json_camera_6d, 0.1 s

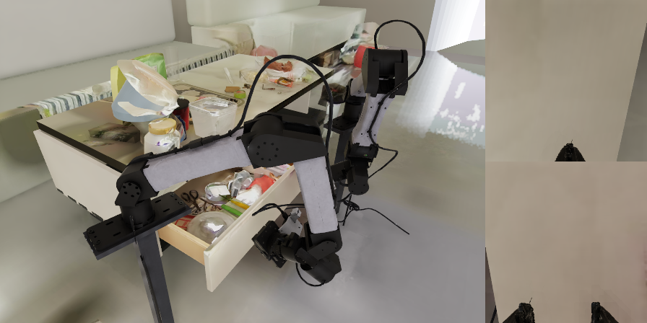R 210 73 1025, -82 34 46, -40 -92 -4, 27. L 41 211 817, -47 10 88, 59 77 22, 0. Camera 458, 0 -85 -53
{"right": {"position": [0.210, 0.073, 1.025], "rotation": [-0.405, 0.219, -0.888, -0.400, -0.916, -0.043], "gripper": 0.027}, "left": {"position": [0.041, 0.211, 0.817], "rotation": [0.656, -0.624, 0.426, 0.591, 0.775, 0.225], "gripper": 0.000}}

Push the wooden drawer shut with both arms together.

{"right": {"position": [0.210, 0.073, 1.025], "rotation": [-0.404, 0.219, -0.888, -0.399, -0.916, -0.044], "gripper": 0.026}, "left": {"position": [0.033, 0.207, 0.816], "rotation": [0.669, -0.604, 0.433, 0.555, 0.794, 0.250], "gripper": 0.000}}
